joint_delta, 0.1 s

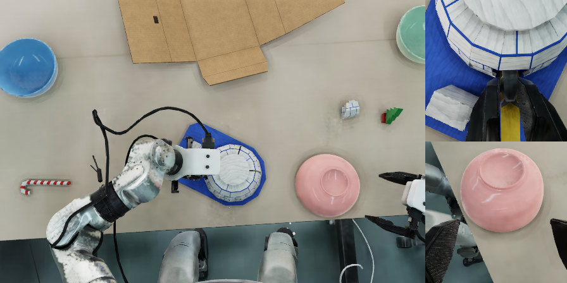R joints 15 -86 8 28 61 -28 81, 183 -307 78, 33 71 -62, 89 -45 -3, 81. L joints -57 44 -51 -10 -8 50 -64, 261 30 19, -3 -49 -87, -100 7 -1, 15. Camera 140 12 826, 22 -1 -98, -5 -100 0

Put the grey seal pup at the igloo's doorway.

R500500500500500500500499 L506502498501500494505513
